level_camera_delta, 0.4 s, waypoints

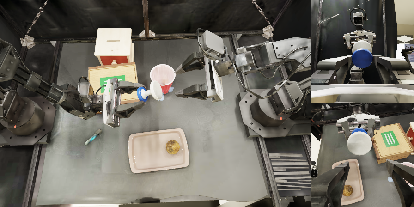R 58 490 296, -86 51 0, 3 4 100, 61. L -44 536 283, 86 -50 0, 0 -1 -100, 44. Camera 818, -1 90 43, 100 1 0

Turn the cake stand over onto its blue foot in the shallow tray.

R489501490505497499501 L500500500500500500485
